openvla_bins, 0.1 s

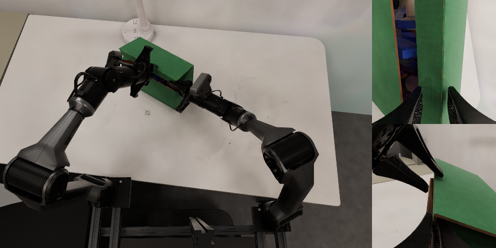R -41 -138 774, -85 -48 21, 52 -76 38, 2. L -112 -179 763, 37 -32 87, 37 -81 -46, 23. Camera 878, 0 -34 -94

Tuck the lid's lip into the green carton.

128 128 128 128 128 128 0 129 127 129 128 128 128 61
